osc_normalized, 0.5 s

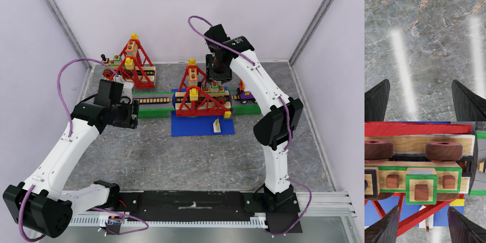R 440 -108 209, 50 1 -87, 3 -100 0, 43. L 269 234 181, 56 -11 -82, -18 -98 0, 54. Camera -110 4 850, 49 3 -87, 1 -100 -3

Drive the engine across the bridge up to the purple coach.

[0.007, -0.001, -0.015, 0.000, 0.000, 0.000, 0.02, 0.000, 0.000, 0.000, 0.000, 0.000, 0.000, -0.28]
